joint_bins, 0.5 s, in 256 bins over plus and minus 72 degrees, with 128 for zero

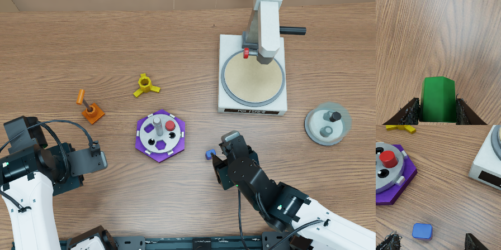R joints 52 61 21 0 19 16, 233 -57 100, 71 34 -61, 43 -90 -1, 49. L joints 23 65 52 -67 8 95, 192 307 134, 21 -6 -98, -93 -31 -18, 28. Camera 26 45 903, 33 -1 -94, -3 -100 1

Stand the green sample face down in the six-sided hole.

83 164 202 50 48 45 144 99 118 112 172 173 102 0
